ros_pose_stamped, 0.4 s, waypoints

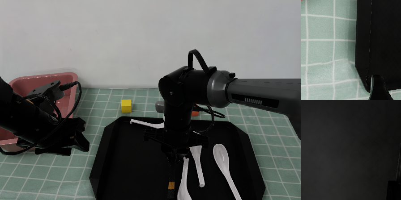R 327 -27 62, 0 0 -100, -16 -99 0, 10. L 294 192 149, 22 -39 -89, -3 -92 39, 39. Camera 8 30 529, 75 0 -66, -1 -100 -1
right_pose: {position: {x: 0.3270, y: -0.0266, z: 0.0617}, orientation: {x: 0.997, y: -0.082, z: 0.001, w: 0.001}}
right_gripper: {position: 0.0097}
left_pose: {position: {x: 0.2935, y: 0.1921, z: 0.1486}, orientation: {x: 0.973, y: 0.006, z: 0.111, w: 0.200}}
left_gripper: {position: 0.0392}

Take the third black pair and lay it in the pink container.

right_pose: {position: {x: 0.3326, y: 0.0079, z: 0.0925}, orientation: {x: 0.981, y: -0.050, z: 0.000, w: -0.186}}
right_gripper: {position: 0.0000}
left_pose: {position: {x: 0.2835, y: 0.1027, z: 0.1512}, orientation: {x: 0.931, y: 0.005, z: 0.059, w: 0.361}}
